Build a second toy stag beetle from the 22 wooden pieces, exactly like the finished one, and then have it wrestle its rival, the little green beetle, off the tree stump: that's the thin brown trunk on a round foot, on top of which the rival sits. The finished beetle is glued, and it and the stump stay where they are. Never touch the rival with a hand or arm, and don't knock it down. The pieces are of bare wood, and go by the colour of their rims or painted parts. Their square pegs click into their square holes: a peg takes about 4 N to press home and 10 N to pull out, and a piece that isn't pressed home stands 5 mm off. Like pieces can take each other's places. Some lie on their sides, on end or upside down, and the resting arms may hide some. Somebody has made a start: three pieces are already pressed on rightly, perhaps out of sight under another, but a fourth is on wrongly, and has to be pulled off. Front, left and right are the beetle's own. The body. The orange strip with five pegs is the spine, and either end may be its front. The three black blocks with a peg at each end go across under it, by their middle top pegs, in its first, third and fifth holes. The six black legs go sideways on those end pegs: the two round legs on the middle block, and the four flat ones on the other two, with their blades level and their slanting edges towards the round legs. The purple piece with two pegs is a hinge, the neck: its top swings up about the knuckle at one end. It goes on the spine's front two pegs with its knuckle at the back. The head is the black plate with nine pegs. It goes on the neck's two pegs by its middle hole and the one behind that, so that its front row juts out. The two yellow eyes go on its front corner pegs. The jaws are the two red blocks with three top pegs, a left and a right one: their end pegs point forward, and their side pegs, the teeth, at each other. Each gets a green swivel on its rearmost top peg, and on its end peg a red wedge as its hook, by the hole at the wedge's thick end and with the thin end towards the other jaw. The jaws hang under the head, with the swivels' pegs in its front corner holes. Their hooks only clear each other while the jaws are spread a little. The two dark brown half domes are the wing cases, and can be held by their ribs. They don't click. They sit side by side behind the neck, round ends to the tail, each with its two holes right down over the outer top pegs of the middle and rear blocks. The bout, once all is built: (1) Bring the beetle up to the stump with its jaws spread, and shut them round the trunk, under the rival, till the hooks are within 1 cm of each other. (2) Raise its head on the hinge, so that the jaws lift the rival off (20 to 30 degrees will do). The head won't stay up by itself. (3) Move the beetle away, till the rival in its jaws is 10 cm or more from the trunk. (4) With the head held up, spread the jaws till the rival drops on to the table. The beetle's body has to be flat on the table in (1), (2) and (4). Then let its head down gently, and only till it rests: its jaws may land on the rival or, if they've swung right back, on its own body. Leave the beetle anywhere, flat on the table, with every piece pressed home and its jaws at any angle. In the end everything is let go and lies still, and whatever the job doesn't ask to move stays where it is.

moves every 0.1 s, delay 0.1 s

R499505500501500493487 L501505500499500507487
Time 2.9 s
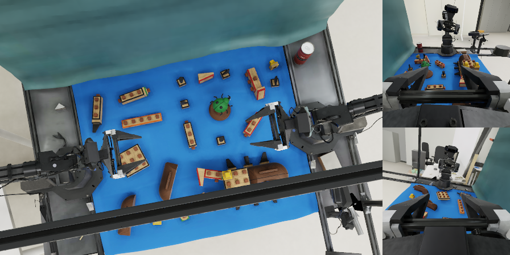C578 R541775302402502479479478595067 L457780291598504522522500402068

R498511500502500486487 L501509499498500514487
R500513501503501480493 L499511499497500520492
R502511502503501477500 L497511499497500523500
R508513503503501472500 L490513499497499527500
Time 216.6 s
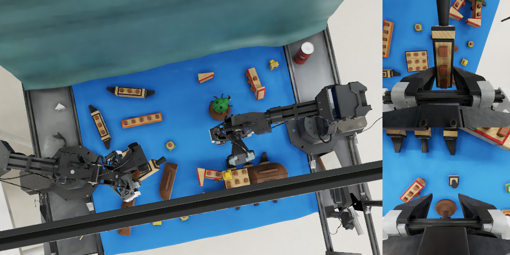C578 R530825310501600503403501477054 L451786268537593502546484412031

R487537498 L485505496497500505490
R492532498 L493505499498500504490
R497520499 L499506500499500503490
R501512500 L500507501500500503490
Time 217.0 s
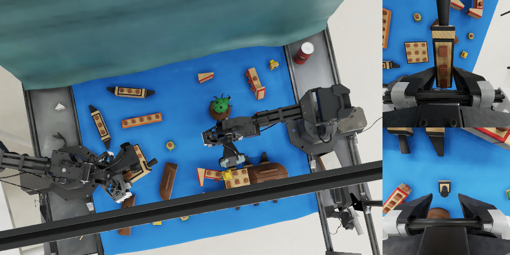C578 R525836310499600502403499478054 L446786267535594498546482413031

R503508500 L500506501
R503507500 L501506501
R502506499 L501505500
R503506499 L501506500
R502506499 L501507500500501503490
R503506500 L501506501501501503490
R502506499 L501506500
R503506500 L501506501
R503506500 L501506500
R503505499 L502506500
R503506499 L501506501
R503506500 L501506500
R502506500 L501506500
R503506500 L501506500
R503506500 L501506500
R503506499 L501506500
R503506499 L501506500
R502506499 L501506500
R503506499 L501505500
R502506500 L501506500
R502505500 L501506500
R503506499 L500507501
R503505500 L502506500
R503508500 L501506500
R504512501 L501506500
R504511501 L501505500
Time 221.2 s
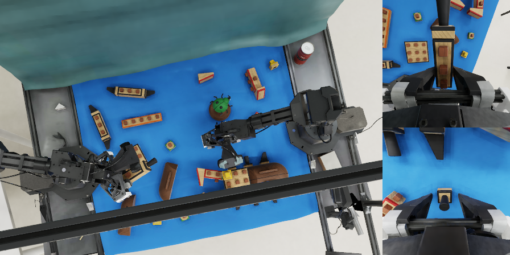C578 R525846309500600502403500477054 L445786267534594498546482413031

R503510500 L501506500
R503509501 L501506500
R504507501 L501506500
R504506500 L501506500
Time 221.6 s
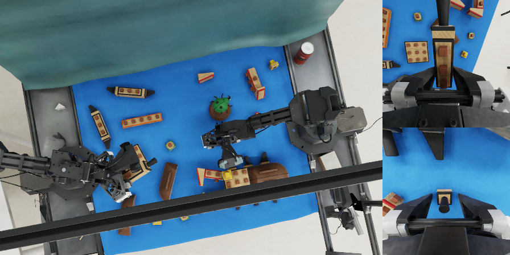C578 R525848309500600502403500477054 L445786267534594498546482413031

R504506500 L501506500
R505507501 L501506501
R504506500 L501506500
R503506501 L501506500
R504505501 L502506500
R503504501 L502506500
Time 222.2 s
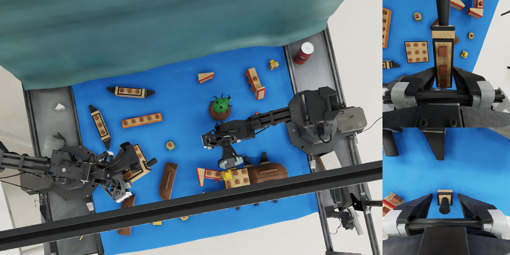C578 R525848310500600502403501477054 L445786267534594498546482413031

R503504500 L501506500
R501503501 L502506500
R503504500 L501506500
R503503500 L501506499
R502504500 L501506500
R502503500 L501505500
R501503501 L502507500
R502503500 L501506500
R502502501 L502505500
R502503500 L501506499
R501504501 L501506501
R502503501 L501505500
R502503500 L501505500
R502503500 L501506500
R502504500 L501506500
R502504500 L501506501
R502503500500500499460 L501506500
R503503500500500498460 L501507500
R503503500500500498460 L501506500
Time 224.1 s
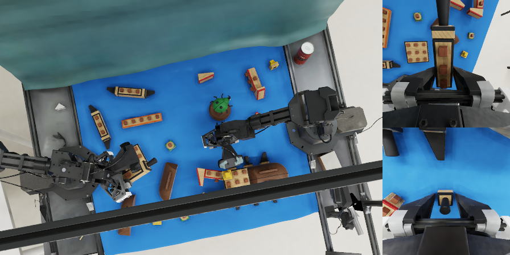C578 R525848310501600502403501477036 L445786267534594498546482413031

R502503500500500499470 L501506500
R502503500500501499470 L501505500
R501503500500500499470 L501505500
R502504501 L501506500
R501504501 L501504500
R501503500 L501505500
R501503501 L500505499
R501503501 L501504500
R501502500 L502504500
R501503500 L501504500
R501503500 L501505500
R501503500 L500505500
R501503501 L501504500
R501504501 L501505500
R501503500 L501504500
R502504500 L501504500
R501503500 L501504500
R501504500 L500505500
R500503500 L501504500
R501503500 L501505500
R501504500 L501504500
R502503500 L501504500
R502503500 L501504499
R501503500 L501504500
R501503501 L501503500
R501503500 L501505500
R500502501 L501504500
R502503500 L501504500
R501503500 L504512499495494508490
R501503500 L506519498490488514490
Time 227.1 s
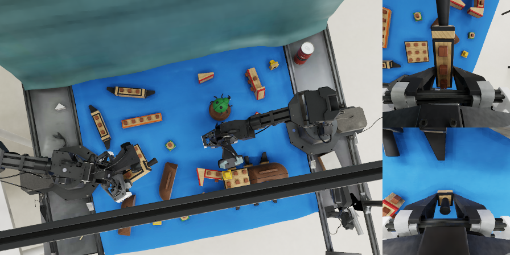C578 R525848310501600502403501477030 L445786267533594498547482413031

R502503500 L510526498483480520490
R501503500 L513527498480476523490
R501503500 L516528499477472525490
R500503500 L518528499475471526490
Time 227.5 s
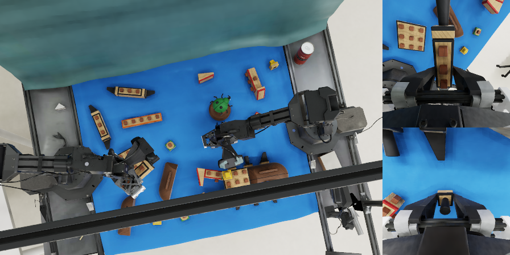C578 R525848310501600502403501477030 L448795266512598485570481431031

R501503501 L520525501473469526490
R501502500 L521523503472468526490
R501502501 L523519507471468525490
R502503501 L525516510470469524490
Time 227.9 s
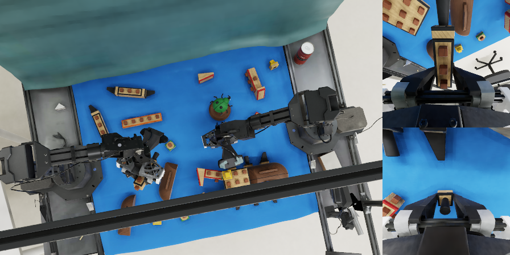C578 R525848310501600502403501477030 L455804266493589456594491467031

R502504501 L528513515470468522490
R501503500 L528511518469468521490
R500503500 L529510525468468520490
R501503501 L529509530468468519490
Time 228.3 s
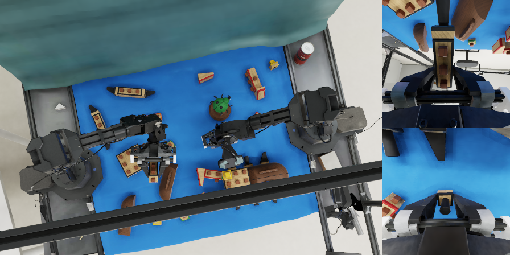C578 R525848310501600502403501477030 L464810272494566425599514505031

R501493500 L527507533469471516490
R500481500 L524505535471473513490
R496467500501499502490 L520504534475477511490
R487452500502499507490 L517503533477480509490
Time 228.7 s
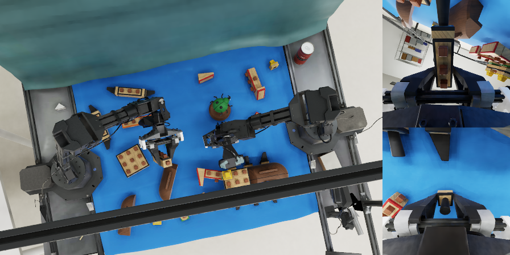C578 R527847310504600502403504476030 L473814284513538408588539528031

R469443497506498517490 L513502528481484506490
R455440493510497525490 L510500524484487504490
R447436485511495532490 L505498514490492502490
R445431479509494535490 L502495506494496501490
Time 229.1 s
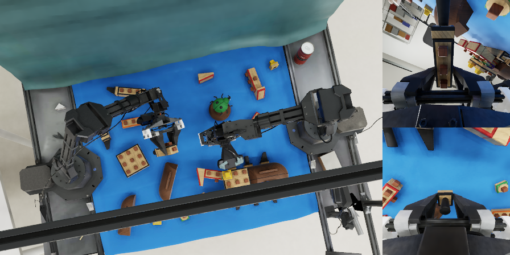C578 R518831310486598510404489475030 L477817293527522406578551535031

R449428475507494535490 L502494503497498500490
R452425473504494534490 L501495501497499500490
R460429472502493531490 L501494501
R465433472500493529490 L501494501
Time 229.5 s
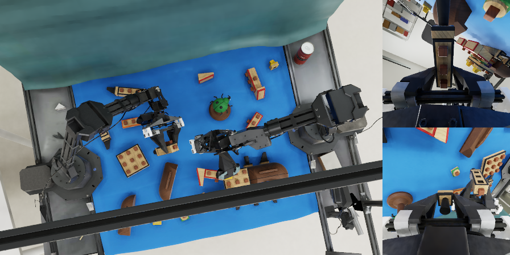C578 R502811302451586516416457467030 L478817294529520406578552535031

R469457478499495522490 L501494501
R470477484499496516490 L500495501
R474495491499498509490 L501494501
R477506495499499505490 L501495501
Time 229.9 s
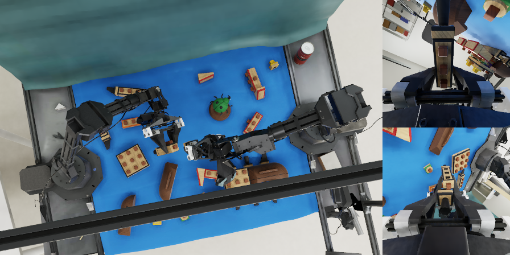C578 R493801296433573512429441463030 L478817294529520406578553535031

R485503496499500504490 L500495501
R490496498499500504490 L500496501
R493490498499500504490 L500496501
R494491499 L500496502
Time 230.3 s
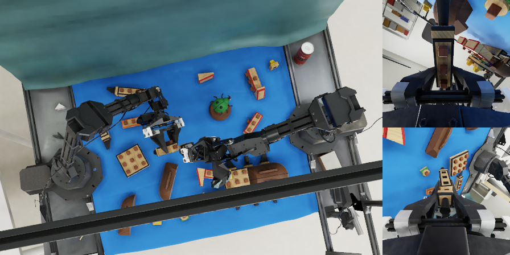C578 R489804295431572512430439462030 L478816294529519406578553535031

R494492499 L500497501
R495492499 L500496501
R495492500 L500496501
R494492499 L501496502
R495492499 L500497501
R495491498 L500497501
R494492499 L500496501
R494490499499501503490 L500496501
R495492499 L500497502
R495492499 L500496502
R494490499 L500497501
R494490498498500503490 L500497501
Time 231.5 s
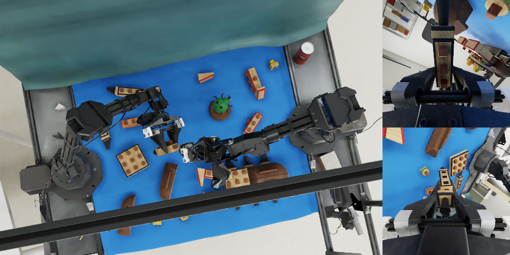C578 R489804295431572512430439462030 L478816294529519406578553535031

R495491498 L500497501
R494491499 L500496502
R494491499 L500496501
R495492499 L500496501
R494490499 L500496501
R495490499 L500496501
R495492499 L500497501
R495491499 L500496501
R495491499 L500496501
R493494500498499502490 L500497501
R491494501497498502490 L500497501
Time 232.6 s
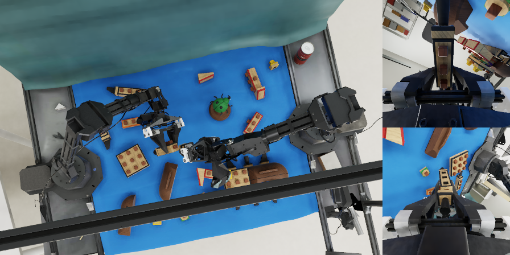C578 R489804295431572511430439462030 L478816294529519406578553535031

R490493502497499502490 L500497501
R490493503496500502490 L500496501
R490494501496499502490 L500496502
R490493502497499503490 L500497501
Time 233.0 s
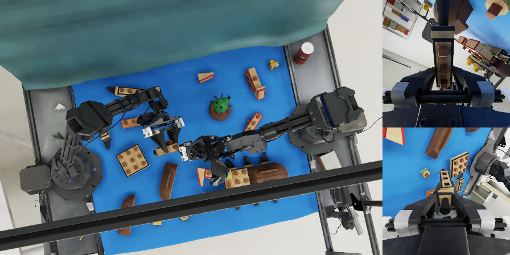C578 R488806296432573508430439463030 L478816294529519406577553535031

R490492501498500503490 L500498500
R490493500499500503490 L499498500
R491494499
R491493500499500503490 L500497501
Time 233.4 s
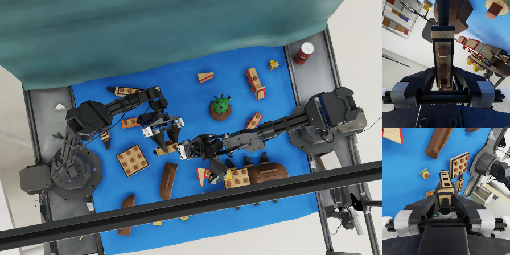C578 R487807296433574507430439463030 L478816294529519406577553535031

R490493500499500503490 L500498500
R490493500500500503490
R490493500500500503490
R490491500499500504490 L500498501
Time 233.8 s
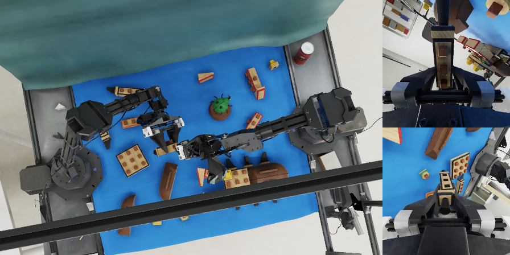C578 R486808297433574507430439463030 L478816294529519406577553535031

R491492499499500504490
R490492500499500504490
R500500500500500500490
R500500500 L501498500
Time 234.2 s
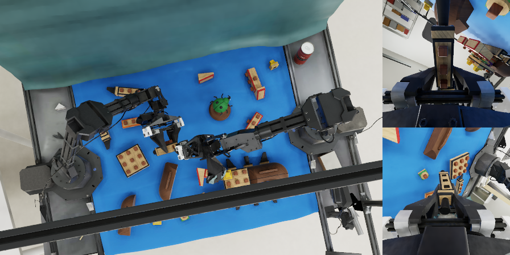C578 R485808297432573506430439462030 L478816294529519406577553534031

L501498500
R499497500 L501498500
R500496501
R499495501
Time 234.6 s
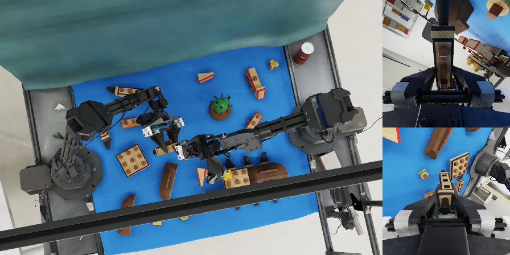C578 R485808297432573506430439462030 L478816294529519406577554534031

R500494500
R500493500
R500493501
R499491501
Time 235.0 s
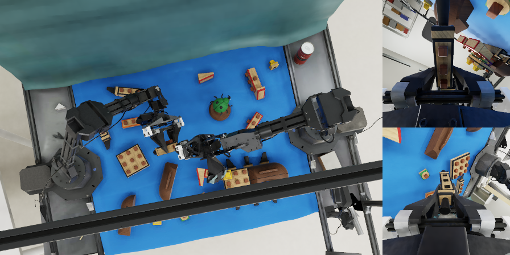C578 R486808297433574507430440462030 L478816294529518406577553535031

R498491500
R498493500
R498493499
R498491500498500503490
R497490501497500505490
R498490500497500505490
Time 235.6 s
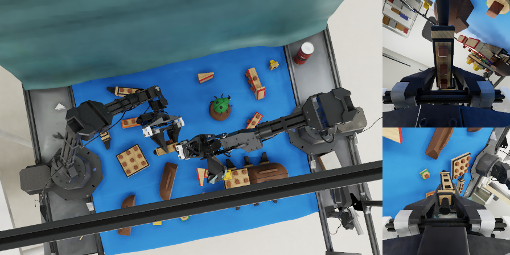C578 R486808297433574506430439463030 L478815294530518406577553534031

R499491501498500504490
R496490502499500503490
R493489504
R492489505
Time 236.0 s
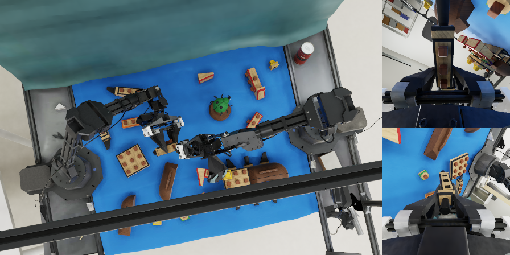C578 R486808297432573505431438463030 L478815294529518406577553534031

R490487507499501503490
R489488509499501503490
R488489507499501503490
R487489506499501503490
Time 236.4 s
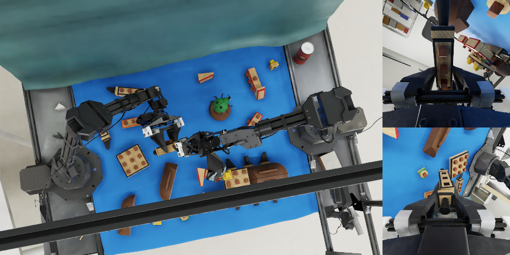C578 R485807299432573505431438463030 L478816294529518406577553534031

R488490506499501503490
R488488508499501503490
R489488508500501503490
R490488508500502503490
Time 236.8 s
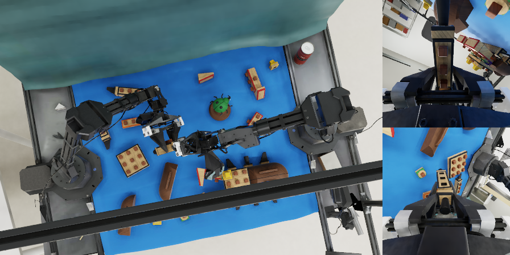C578 R483807299432573504431438463030 L478816295530518406577553535031

R489487508499502504490
R489488508499501501490
R490489507498500499490
R490489506497500497490
